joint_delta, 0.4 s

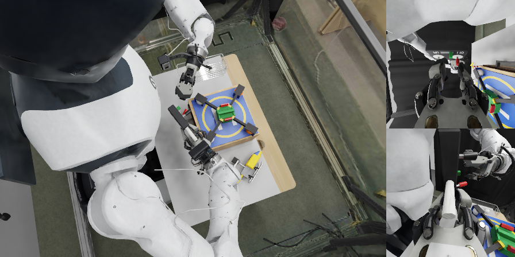R joints -33 -38 -15 -91 -80 -31 -68, 186 -41 301, -34 91 22, 94 32 11, 25. L joints -1 -43 32 -97 112 30 65, 213 60 349, -59 -78 -19, 3 21 -98, 25. Camera 145 -257 1072, 8 25 -96, 95 -32 0

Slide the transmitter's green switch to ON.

R500500500500500500500475 L498496502465514478456499
